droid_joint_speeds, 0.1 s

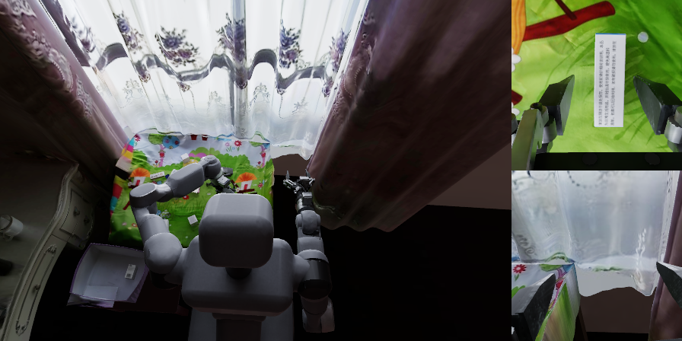R joints -76 78 33 115 10 -23 -3, 546 -224 387, 96 12 -25, 12 -99 2, 88. L joints 2 -60 55 -67 3 -9 69, 450 108 159, -21 -27 -94, -78 63 0, 54. Camera -173 -36 1621, 50 1 -87, 6 -100 2

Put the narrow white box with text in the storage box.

[0.00, 0.00, 0.00, 0.00, 0.00, 0.00, 0.00, 0.00, -0.07, 0.02, 0.16, -0.03, -0.11, 0.01, -0.10, 0.86]
